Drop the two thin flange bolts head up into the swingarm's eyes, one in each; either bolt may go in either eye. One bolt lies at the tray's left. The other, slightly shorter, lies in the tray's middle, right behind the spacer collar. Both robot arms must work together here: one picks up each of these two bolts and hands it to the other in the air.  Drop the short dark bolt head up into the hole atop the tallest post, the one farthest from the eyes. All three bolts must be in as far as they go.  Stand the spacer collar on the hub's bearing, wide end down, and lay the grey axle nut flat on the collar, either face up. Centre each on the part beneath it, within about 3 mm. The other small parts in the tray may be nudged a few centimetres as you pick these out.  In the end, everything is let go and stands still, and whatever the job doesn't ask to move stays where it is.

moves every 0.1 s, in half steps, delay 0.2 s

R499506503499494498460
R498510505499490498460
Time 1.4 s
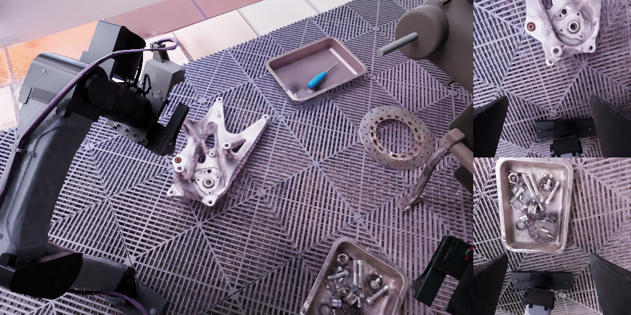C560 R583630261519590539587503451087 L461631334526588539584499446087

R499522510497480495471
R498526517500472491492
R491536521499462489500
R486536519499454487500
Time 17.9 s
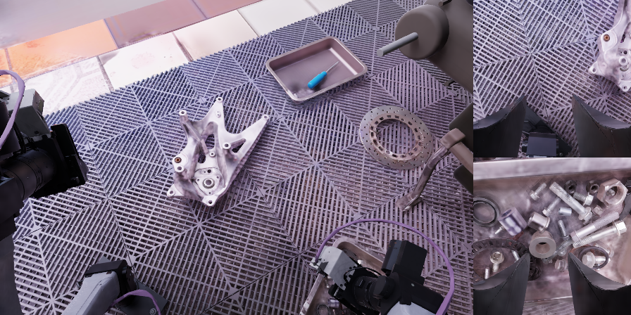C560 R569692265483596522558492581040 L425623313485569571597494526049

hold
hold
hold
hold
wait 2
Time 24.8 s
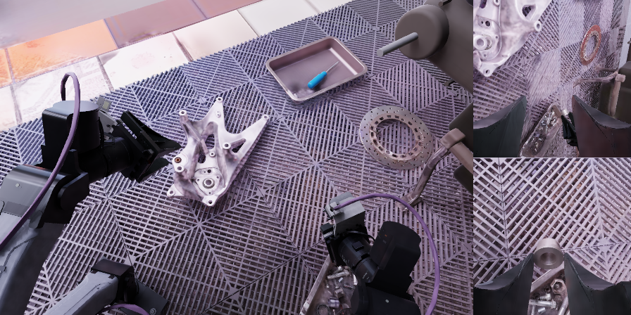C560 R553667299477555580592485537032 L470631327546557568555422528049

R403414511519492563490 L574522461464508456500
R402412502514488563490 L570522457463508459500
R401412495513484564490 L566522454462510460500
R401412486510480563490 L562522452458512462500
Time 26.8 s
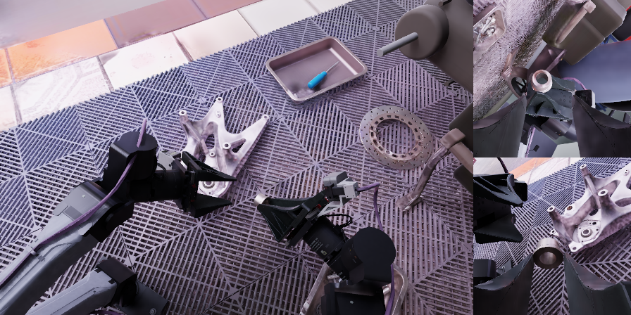C560 R515637302434503575565553555032 L500636308586543527516426565049

R475466471504488507490 L508516477489508497500
R477466471506488506490 L506516478489508497500
R480466472507490505490 L505516481492506498500
R482468476507490505490 L505516484493506499500
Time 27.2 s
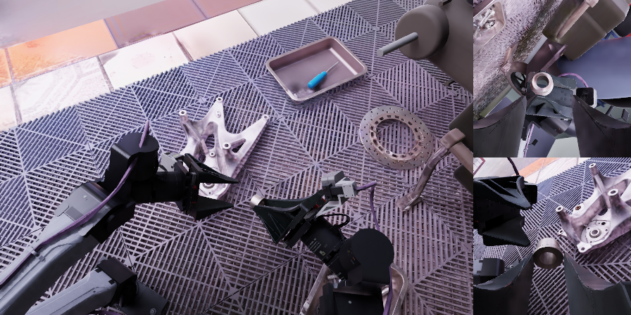C560 R513636301431502573561555557032 L500636307587542524517427567049

R484470475506492503490 L505516484493504499500
R485470476506492503490 L505516484493504499500
R485470476506492503490 L504516486493504499500
R485472476506492503490 L504516486493504499500
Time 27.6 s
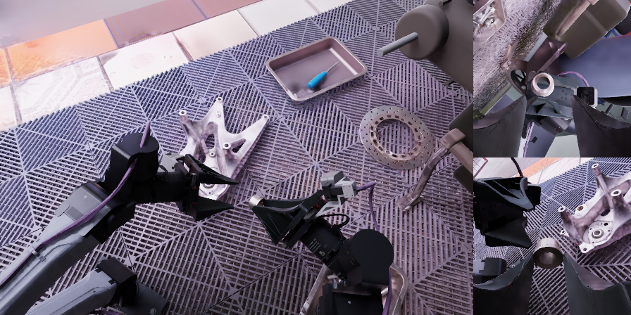C560 R513635300431501572560555557032 L501636306588542523517428567049

R485470476506492503490 L504516486493504499500
R485472476505492504490 L504516486493504499500
R485470476506492503490 L504516486494504501500
R485470476506492503490 L504516486494504501500
R485470476506492503490 L504516486494504501500
R485472476506492503490 L504516486494504501500
R485472476506492503490 L504516486494504501500
R485470476506492503490 L503516489494502501500
R485470476506492503490 L501510493
R486470478506492503490 L500504496
R486470478506492503490
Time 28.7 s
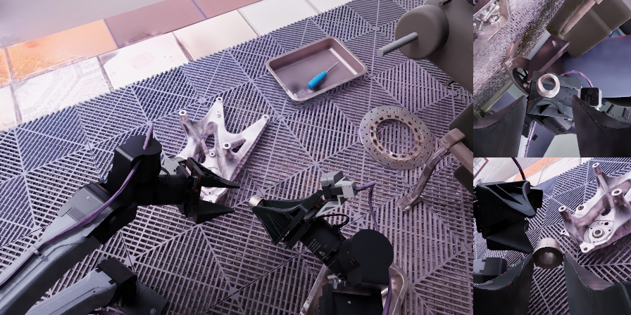C560 R513635300431501572560556557032 L501638305588543521518429568049

R486470478506492503490
R486480483504492503490 L503500494499504498500
R483488486504490503490 L504500491499506498500
R485492490503492501490 L504498491499506498500
R483492486503490501490 L507500492497506499500
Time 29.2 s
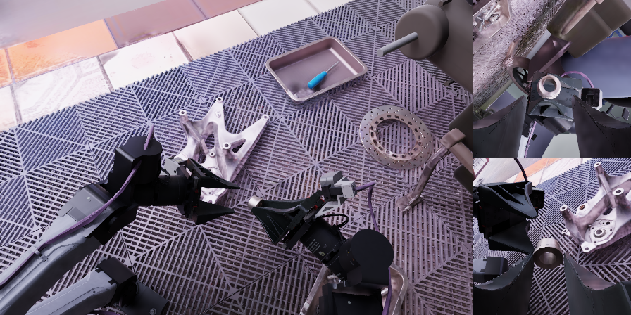C560 R512635300430501571559556558032 L501638305588543520519430569049

R481492486501488502490 L507500492497508499500
R479490482504486503490 L507500492496508497500
R479488482504486503490 L505498493499506498500
R480490481502488503490 L507496492499506498500
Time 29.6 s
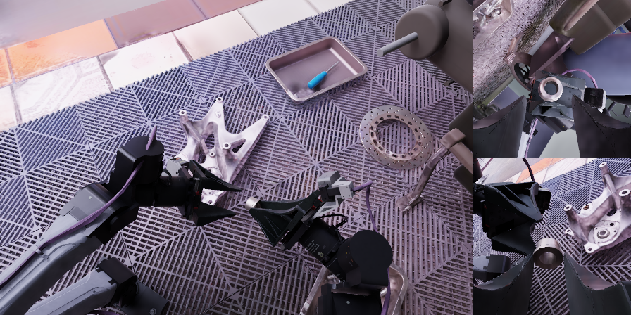C560 R511634299428499569558555561032 L502638303589543517520431569049

R480492481499488503490 L507498492499508498500
R484494484499490503490 L504498495499506498500
R488494486499492503490 L503498498
R490494490499494503490 L502496499
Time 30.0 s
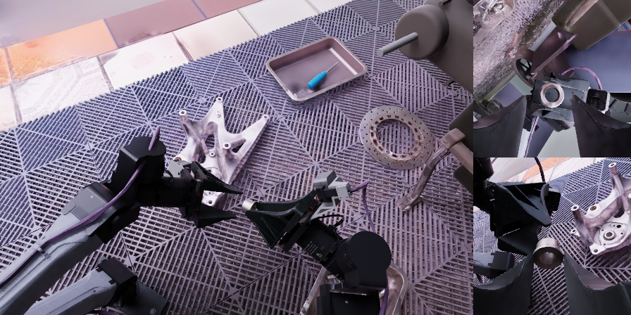C560 R509633298425498566555554564032 L503638302590542514522431570049

R490494490499494503490
R491494491
R491494491
R491494491
R492494493
R492494493
R492494493 L501496502
